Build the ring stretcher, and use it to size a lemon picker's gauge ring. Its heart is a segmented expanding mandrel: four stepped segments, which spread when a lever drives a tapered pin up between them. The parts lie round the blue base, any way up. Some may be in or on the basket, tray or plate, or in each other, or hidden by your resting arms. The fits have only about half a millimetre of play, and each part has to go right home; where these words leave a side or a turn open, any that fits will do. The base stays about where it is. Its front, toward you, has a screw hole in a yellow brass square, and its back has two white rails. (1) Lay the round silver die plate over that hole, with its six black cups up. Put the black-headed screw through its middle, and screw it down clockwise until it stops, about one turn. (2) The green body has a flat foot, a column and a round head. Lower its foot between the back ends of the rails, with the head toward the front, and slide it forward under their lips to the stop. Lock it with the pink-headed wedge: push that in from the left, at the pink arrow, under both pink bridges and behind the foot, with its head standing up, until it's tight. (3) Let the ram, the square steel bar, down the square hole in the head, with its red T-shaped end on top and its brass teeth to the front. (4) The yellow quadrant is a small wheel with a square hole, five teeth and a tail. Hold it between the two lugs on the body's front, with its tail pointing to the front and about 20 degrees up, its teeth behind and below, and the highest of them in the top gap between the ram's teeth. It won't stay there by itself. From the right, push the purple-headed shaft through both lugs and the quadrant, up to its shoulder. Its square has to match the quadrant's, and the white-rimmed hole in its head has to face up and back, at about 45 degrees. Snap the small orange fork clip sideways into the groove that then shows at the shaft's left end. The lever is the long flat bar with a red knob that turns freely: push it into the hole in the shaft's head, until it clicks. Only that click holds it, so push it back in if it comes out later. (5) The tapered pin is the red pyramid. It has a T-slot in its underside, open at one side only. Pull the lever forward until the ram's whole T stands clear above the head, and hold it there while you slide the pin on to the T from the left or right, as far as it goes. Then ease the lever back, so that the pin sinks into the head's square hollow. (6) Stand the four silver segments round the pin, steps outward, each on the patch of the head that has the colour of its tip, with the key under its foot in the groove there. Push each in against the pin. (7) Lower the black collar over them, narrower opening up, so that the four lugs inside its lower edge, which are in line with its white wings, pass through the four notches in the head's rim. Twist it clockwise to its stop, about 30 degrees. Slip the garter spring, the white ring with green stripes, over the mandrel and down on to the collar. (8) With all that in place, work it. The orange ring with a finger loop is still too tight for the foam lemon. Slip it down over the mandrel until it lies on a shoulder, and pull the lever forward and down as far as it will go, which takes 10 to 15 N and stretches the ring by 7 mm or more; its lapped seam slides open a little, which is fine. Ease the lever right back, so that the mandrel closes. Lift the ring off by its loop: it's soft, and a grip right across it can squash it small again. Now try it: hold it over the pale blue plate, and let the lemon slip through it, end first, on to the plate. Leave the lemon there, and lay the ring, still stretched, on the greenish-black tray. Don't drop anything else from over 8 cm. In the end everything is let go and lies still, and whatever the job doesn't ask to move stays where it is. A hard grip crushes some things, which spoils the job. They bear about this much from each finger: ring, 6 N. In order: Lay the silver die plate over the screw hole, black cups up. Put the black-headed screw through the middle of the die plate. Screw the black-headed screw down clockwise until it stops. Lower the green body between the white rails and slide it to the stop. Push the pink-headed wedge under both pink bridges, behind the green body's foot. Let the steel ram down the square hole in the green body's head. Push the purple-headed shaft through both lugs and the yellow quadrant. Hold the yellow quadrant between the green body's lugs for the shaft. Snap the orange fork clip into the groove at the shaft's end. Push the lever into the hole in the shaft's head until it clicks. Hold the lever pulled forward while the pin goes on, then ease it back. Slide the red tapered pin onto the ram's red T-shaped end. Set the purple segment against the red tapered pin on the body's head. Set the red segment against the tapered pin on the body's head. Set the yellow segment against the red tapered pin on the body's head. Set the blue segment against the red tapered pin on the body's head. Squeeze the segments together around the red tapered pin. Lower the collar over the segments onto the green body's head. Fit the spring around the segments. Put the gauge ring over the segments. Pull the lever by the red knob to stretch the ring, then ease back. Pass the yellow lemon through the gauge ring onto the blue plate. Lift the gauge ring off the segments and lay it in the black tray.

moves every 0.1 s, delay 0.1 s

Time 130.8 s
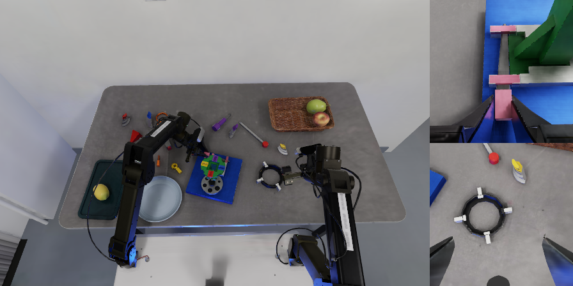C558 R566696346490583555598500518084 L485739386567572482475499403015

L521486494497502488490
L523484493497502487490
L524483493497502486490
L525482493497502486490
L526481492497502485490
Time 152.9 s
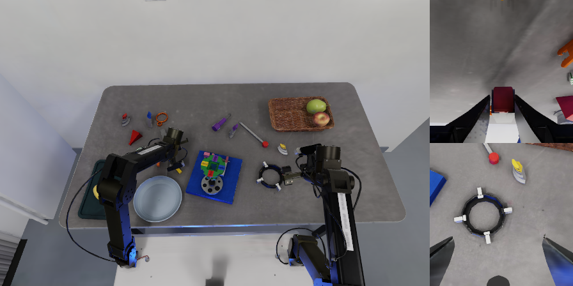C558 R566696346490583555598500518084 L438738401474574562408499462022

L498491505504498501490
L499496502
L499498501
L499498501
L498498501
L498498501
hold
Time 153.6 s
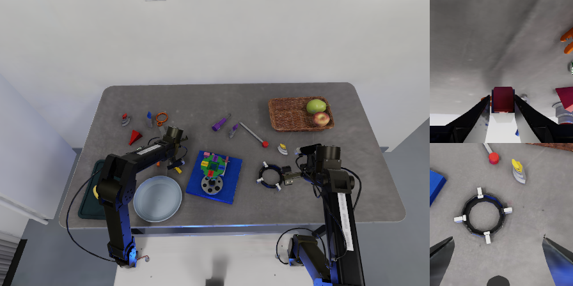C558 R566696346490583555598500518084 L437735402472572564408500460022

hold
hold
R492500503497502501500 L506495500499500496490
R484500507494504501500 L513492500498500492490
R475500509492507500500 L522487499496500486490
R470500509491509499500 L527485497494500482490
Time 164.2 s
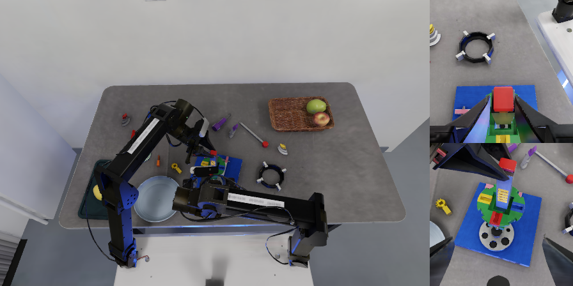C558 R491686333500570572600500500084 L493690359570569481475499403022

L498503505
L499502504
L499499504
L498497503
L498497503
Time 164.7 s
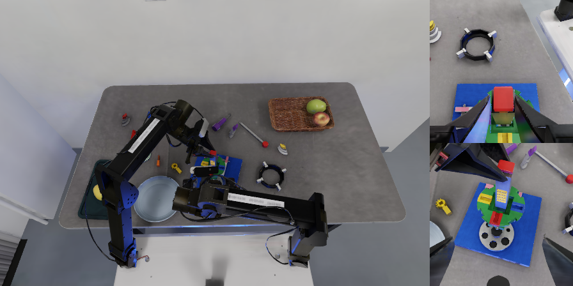C558 R491686333500570572600500500084 L493692360570569482476499403022

L498497503
L498497503
L499497502
L499497502
L499497502
L498497503
L498497503
L499498502
L499498502
L499498502
L499498502
L499498502
L499498502
L499498502
L499498502
L499498502
L499498502
L499498502
L499498501
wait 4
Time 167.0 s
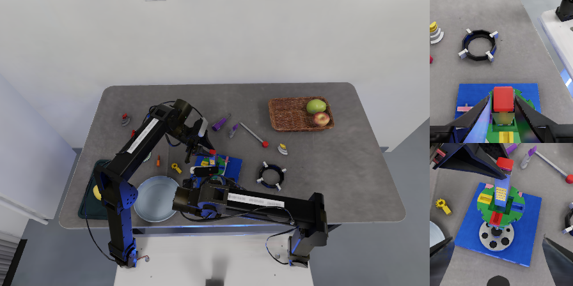C558 R491686333500570572600500500084 L492691360570569483476500403022

L500502500499500501490
L500504499
L500507500498500502490
L500510500497500502490
L500510500497500502490
L500510500497500502490
L500512500498500502490
L500512500
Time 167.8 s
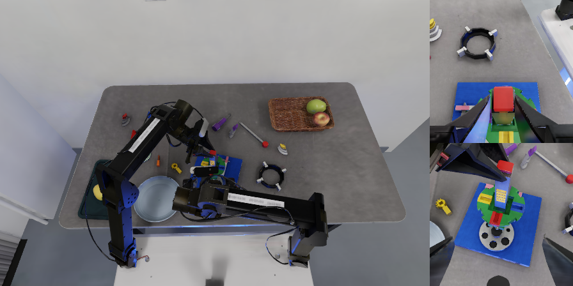C558 R491686333500570572600500500084 L492693360570569481476498403022

L500511501
L500511502
L500511502
L500510502
L500512502
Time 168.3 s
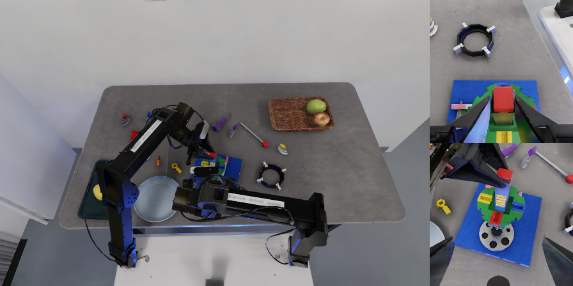C558 R491686333500570572600500500084 L492696360569569480476496403022

L500513502
L500500500500500500490
hold
hold
hold
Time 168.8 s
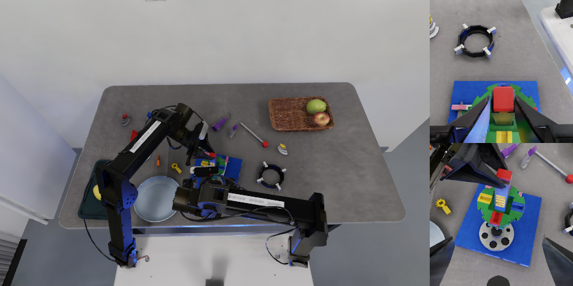C558 R491686333500570572600500500084 L492696360570569481476497403022

hold
hold
L500504499501501499490
L500506499502501498490
L500508499503501498490
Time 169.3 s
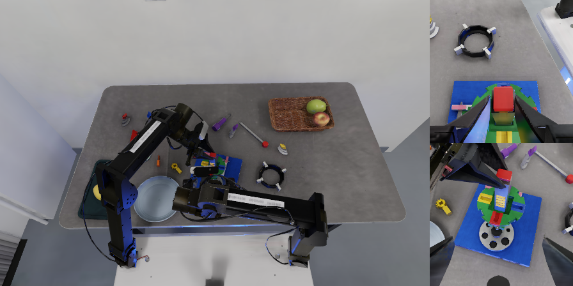C558 R491686333500570572600500500084 L492697360570568481476498403022

L500508499503501498490
L500505500502501498490
L501504500
L501504500
L501504500
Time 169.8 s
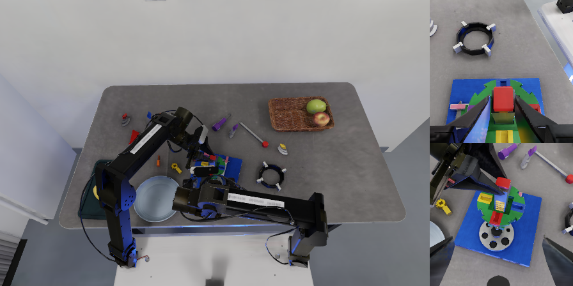C558 R491686333500570572600500500084 L492701359571568481475500403022

L501504500
L501504500
L501503500
L501503500
L501504500
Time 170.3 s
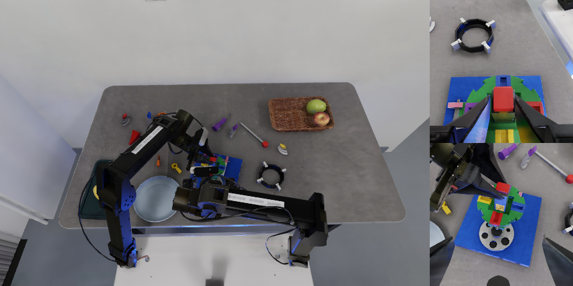C558 R491686333500570572600500500084 L492704359571568481475500403022

L501503500
L501503500
L501504500
L501504500
L501504500
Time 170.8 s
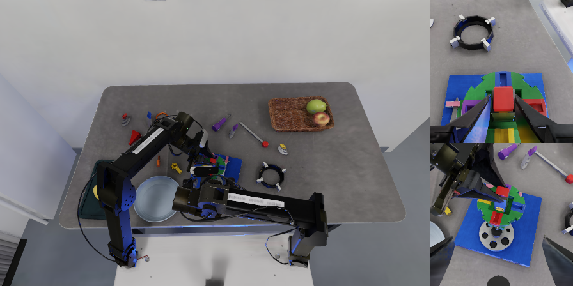C558 R491686333500570572600500500084 L492707359571568481475500403022

L501505500
L501504500
L501504500
L501505500
L501504500
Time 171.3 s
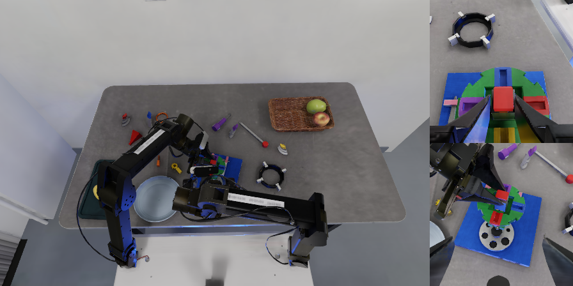C558 R491686333500570572600500500084 L492709359571568482475500403022

L501503500
L501503500
hold
hold
hold
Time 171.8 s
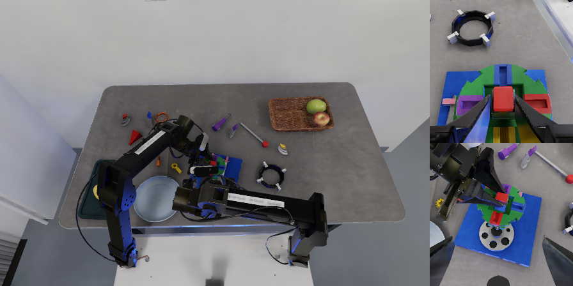C558 R491686333500570572600500500084 L492711359571568482475500403022

hold
hold
hold
hold
L501500499
L501501499499500500490
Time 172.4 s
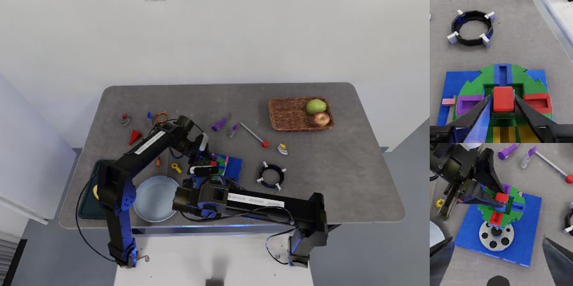C558 R491686333500570572600500500084 L492711359571568482475500403022

L501500499499500500514
L501500499499500500506
L501500499499500500505
L496507500500499505500
L494508500500499506500
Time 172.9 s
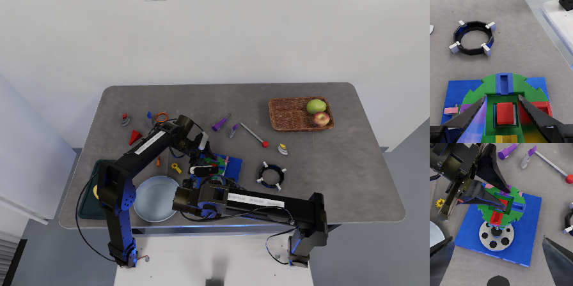C558 R491686333500570572600500500084 L494709359575564481474502404029

L494509501499498506500
L494509500499498506500
L494510500499498506500
L494510500499499506500
L494509500499499506500
L494510499499499506500
L494511499499498506500
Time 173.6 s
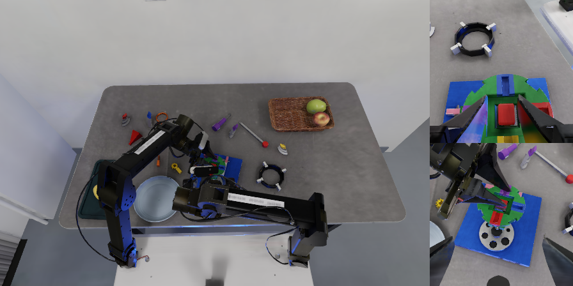C558 R491686333500570572600500500084 L494709360575564481473502404029

L494511499499498506500
L494510499499498506500
L494509500499499506500
L494510500499499506500
L494510499499499506500
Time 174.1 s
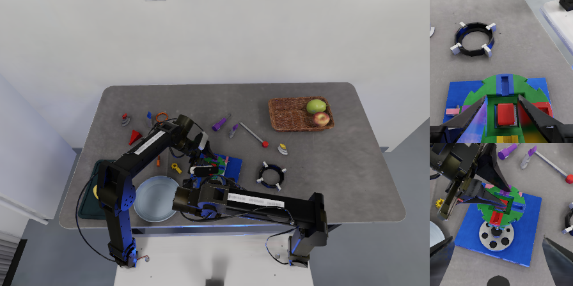C558 R491686333500570572600500500084 L494709359575564481473503404029

L494512499498498507500
L494512499498498507500
L494512499499498507500
L494512500499498506500
L493511500499498506500
L494510500499498506500
L494510499499498507500
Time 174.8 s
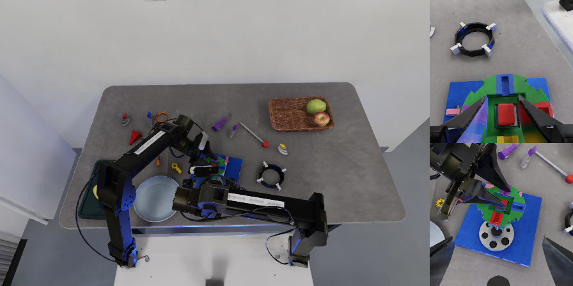C558 R491686333500570572600500500084 L494709359575563481473503404029

L494510499499498507500
L493510500499498506500
L493511500499498506500
L494510500499499507500
L494510500499499506500
L494510500499498506500
L494512499498498507500
L494511499499498507500
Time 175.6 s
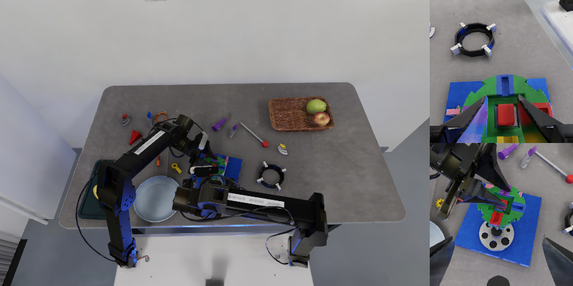C558 R491686333500570572600500500084 L494709359575563481473503404029

L494511500499499506500
L494511500499498507500
R501504504495500500495 L489506501499498507500
R502507507491500501495 L483502503499498507500
R503511511485499503486 L477496506499498507500
R502513512481498504489 L473491507499498507500
R501510513480496507483 L478494515498494509511
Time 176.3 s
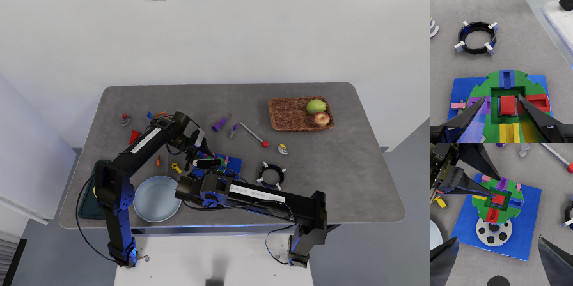C558 R493689336500578562600500499073 L490705361575564482474503403029

R499507512480495509488 L485500521497490512511
R497504513481493512482 L492509530496485515514
R496499514483493514488 L494515534495481517509
R495495514486491515482 L495523536495479516506
R495491515489491516488 L495528537496478514500
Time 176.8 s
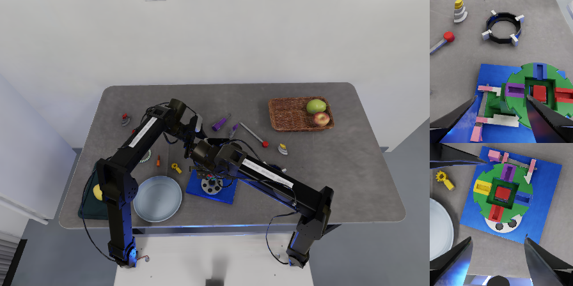C558 R494692344485592536599516502047 L488701374571570493491500400046

R495493510493493512493 L495525526497484512500
R495490510495493513494 L495526526498484510500
R496486512495491515495 L496530529499483510500
R497486513497493514500 L495530527499484510500
R498483513499492515500 L494531528499483509500
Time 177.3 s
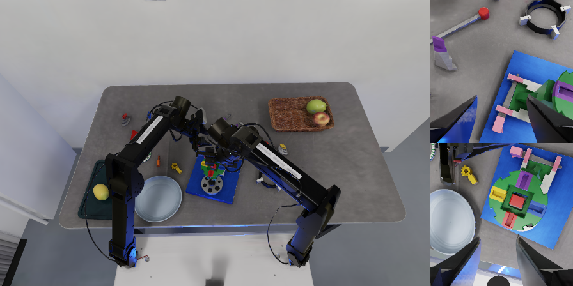C558 R494688350464591522593535507033 L489709387565576507514497401047

R499479515499491517500 L495530532499481508500
R499480513500493515500 L494527527500484508500
R500478513502492516500 L494528527499482508500
R502476515503490518500 L494528531500479507500
R502479514504492514500 L493526524500484507500
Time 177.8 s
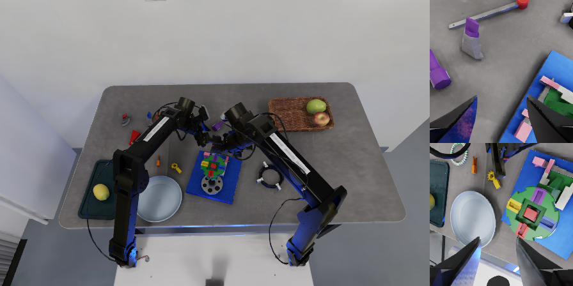C558 R496681356445582516583554513033 L490717398560578520535498406047

R504487516502491514500 L492526525500483506500
R509494521499490516500 L493527530500479505500
R516500528497491517500 L493529532501477504500
R513501522498492515500 L492525527501480504500
R510501516498493513500 L492520522501483504500
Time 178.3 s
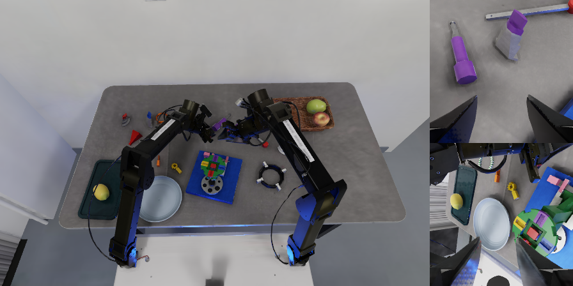C558 R502679367427568509568571517033 L490725409553577534556498417047

R506499510499494510500 L491518517500487504500
R503498507500496508500 L491518515500487504500
R501497504501497506500 L491517515501487504500
R501496504501497505500 L491517515501488504500
R501497504501497505500 L491517512500489504500
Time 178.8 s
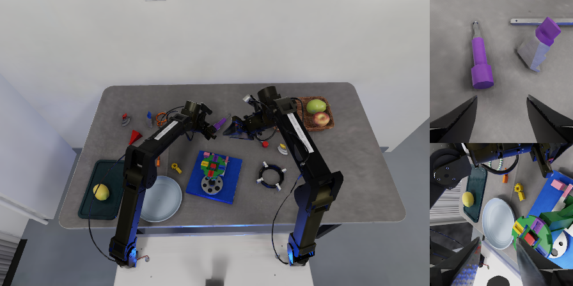C558 R506680372421561503560578518033 L490728415550576543567498426047

R501497503501498505500 L490517511499490504500
R500497502501498505500 L490515510500490505500
R499497501501498504500 L491514510500490505500
R498497501501498503500 L490514511500490504500
R498497501501499503500 L491514509500492504500
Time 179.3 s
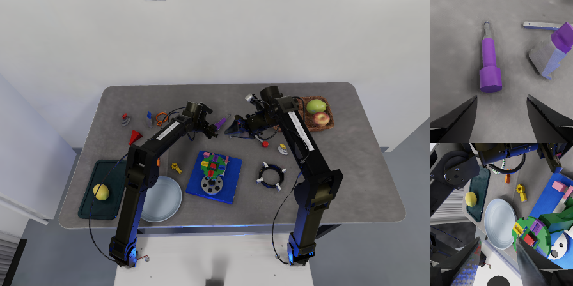C558 R507680373419559502558579518033 L490730419547575547573497432047

R498496500501499503500 L490513506500493505500
R498496500501499503500 L490511505500494505500
R498495500501499503500 L490511504500494506500
R498495500501499503500 L491511503500495506500
R498495500501499503500 L490511503500495506500
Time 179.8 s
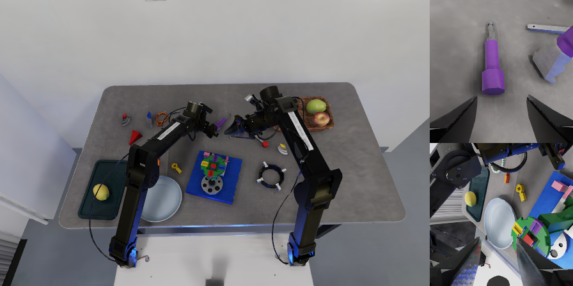C558 R507681373419559502558579518033 L490731420547574548574496433047

R498495500501499503500 L490511503500495505500
R498495500501499503500 L490511503500495505500
R499496501 L490511503499495505500
R499497501 L491509503500495505500
L491509503500495505500
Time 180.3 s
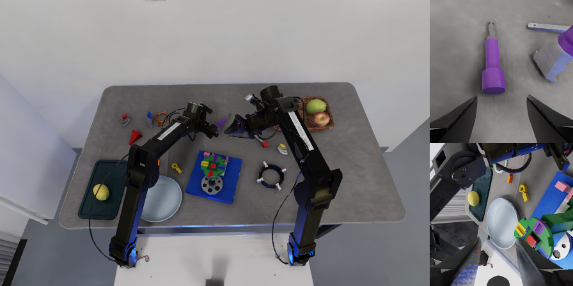C558 R506680373418557502557580518033 L490731420547574548574496433047

L491510503499495505500
L490509503499495506500
L491510503499495506500
L490512502499495506500
L490513502499495506500
L490513502499495506500
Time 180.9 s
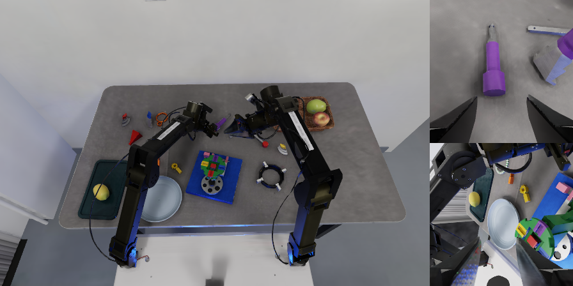C558 R506680373418557502556581518033 L490730420547574548575496433047

L490513502499495506500
L490513502499495506500
L490513502499495506500
L492511501499496504500
L495507500499498503500
L497503501
L498501501
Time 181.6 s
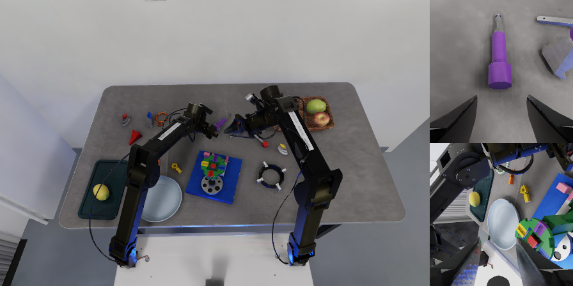C558 R506680373418557502556581519033 L488733420542576549577499436047

L498500501
L498500502
L501505506
L504511510
L506517512501498502500
L506518512
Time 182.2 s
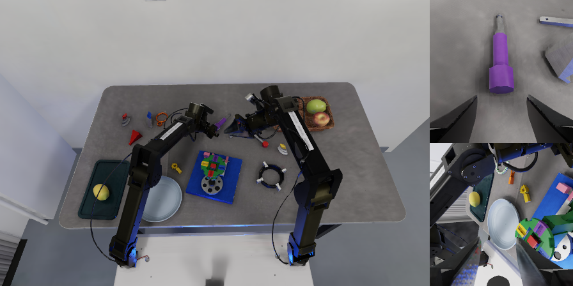C558 R506680373418557502556581519033 L489736422542577549577499436047

L507515512
L506513512
L504511509
L502510506
L500505504
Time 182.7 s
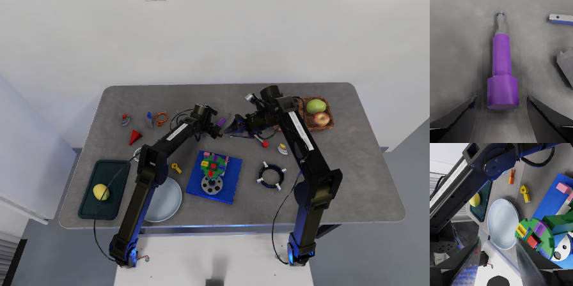C558 R506680373418557502556581519033 L493743427541577550577500436047

L499502503
L498500502501499501460
L498500502501499501460
L498501502500499501466
L498500502500499501471
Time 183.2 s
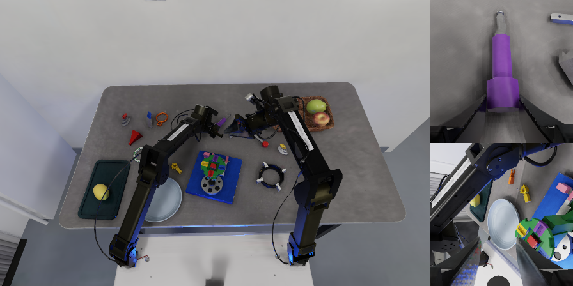C558 R506680373418557502556581519033 L493744427541577550577500436030

L498500501501499501470
L498500501501499501470
L498493501
L498486501
L498476501
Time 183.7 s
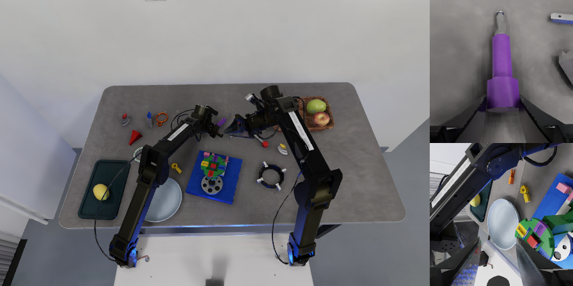C558 R506680373418557502556581519033 L493743427540577549577500437030

L499466503
L500468503
L499475503
L499486502
L499491502
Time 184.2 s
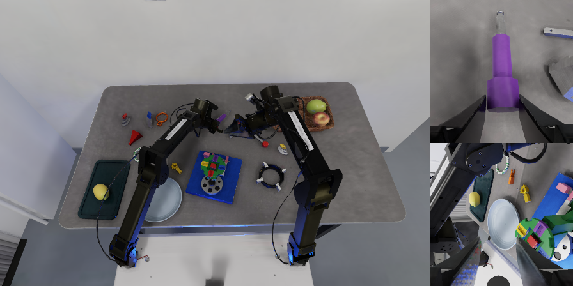C558 R506680373418557502556581519033 L493735427540578549577500437030

L499492503
L500491504
L500491504
L500491504
L499493503
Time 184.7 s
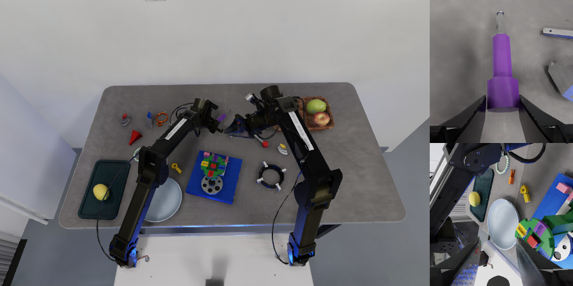C558 R506680373418557502556581519033 L493734427540578548577500437030

L499493503
L500493504
L500491504
L500491504
L500492504
L500492504
L500492504
L500492504
L500492504
L500492504
L500492504
L500491504
L500491505503499499490
L500491505503499499490
L500491505503499499490
L500491505503499499490
L500490505503499499490
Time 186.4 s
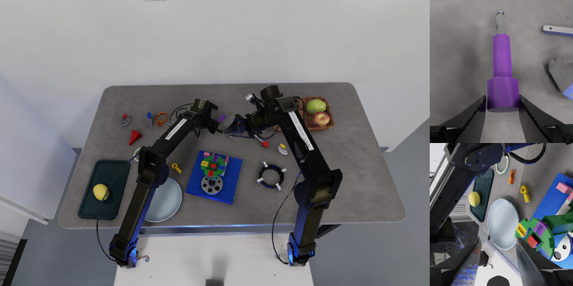C558 R506680373418557502556581519033 L493735426539578548577500437030

L500492504
L500493503
L500494502
L500495502
L500496502
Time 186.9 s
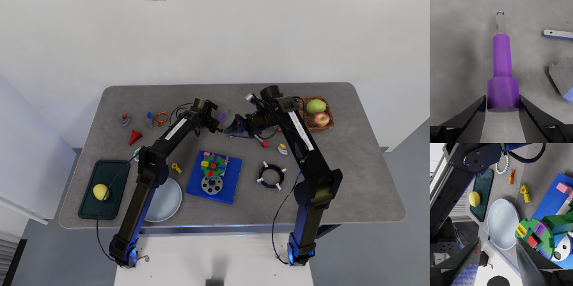C558 R506680373418557502556581519033 L493734427540578549578500437030

L499496502
L500496502
R494505500 L500483500502499499490
R487509501 L501471498503498498490
R487509501 L501460495503497498490
R492505502 L501458492503497498490
R495504502 L500462491502496498490
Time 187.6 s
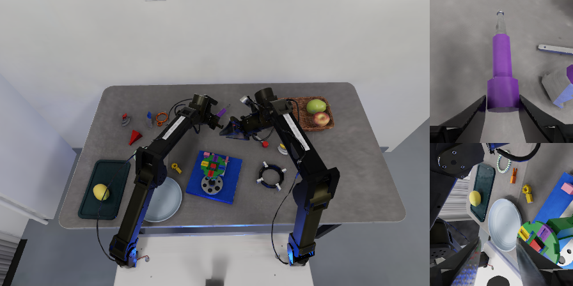C558 R502682373417556501555581519033 L493724426540575553579500439030

R498503501 L498462490502496497490
R500501500 L497463489502496497490
L497463489502496498490
L497462489502496498490
L497463487502496497490
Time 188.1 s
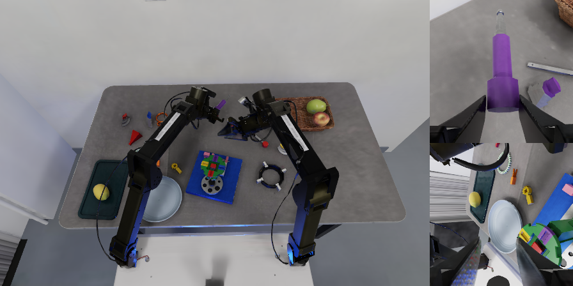C558 R501683373417556501555581519033 L493706421541571557582499443030

L496461487503496497490
L495461486503496497490
L495464485502496497490
L494465484502496497490
L493465484502495497490
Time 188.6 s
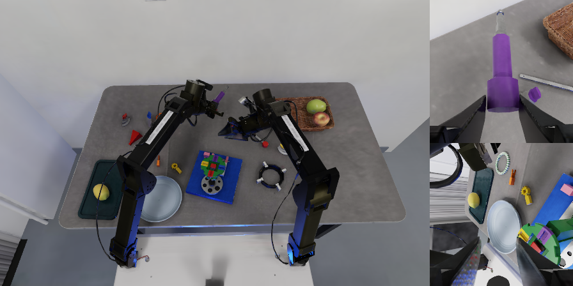C558 R501683373418557502556581519033 L492688415542566562585497447030

L492465483502495497490
L492466482502496497490
L491466482502496497490
L490466481502496496490
L489467480502496496490
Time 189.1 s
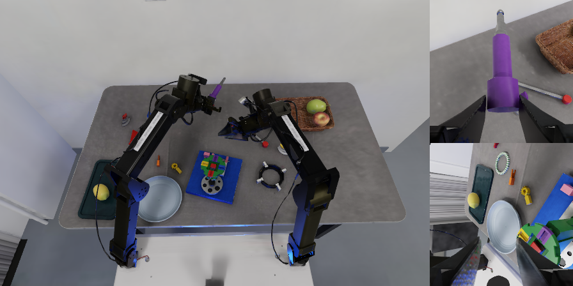C558 R501683373418557502556581519033 L489672407542562567587493451030

L489467479503495496490
L489468478502495496490
L490473480501495496490
L493481480499492494490
L496487480497488492490
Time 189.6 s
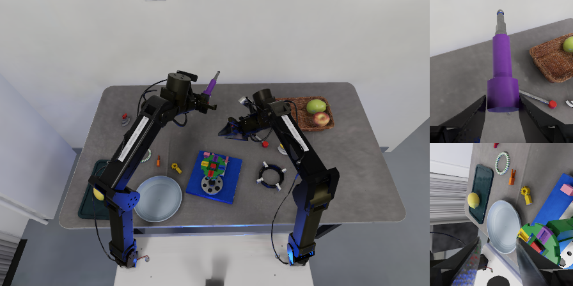C558 R501683373418557502556581519033 L486657397542557571589488457030

L501496480495485489490
L502502482494483488490
L502503483495482487490
L501502484496481487490
L500501483496481486490
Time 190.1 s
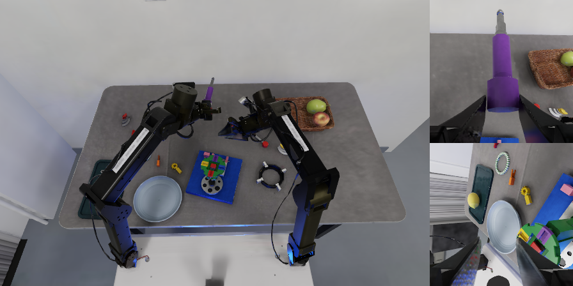C558 R501683373418557502556581519033 L487658387535557574593470479030

L499501483497481486490
L497502483498481485490
L496502483498481485490
L495501483499481485490
L494502482499481485490
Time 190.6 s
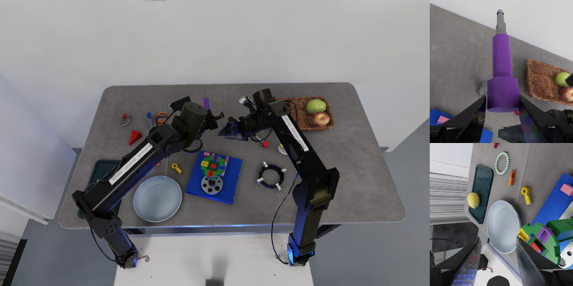C558 R501683373418557502556581519033 L489661377527556578586450505030

L493502482500482485490
L492502482501482484490
L490502482502482484490
L489502482502482484490
L488502483502482484490
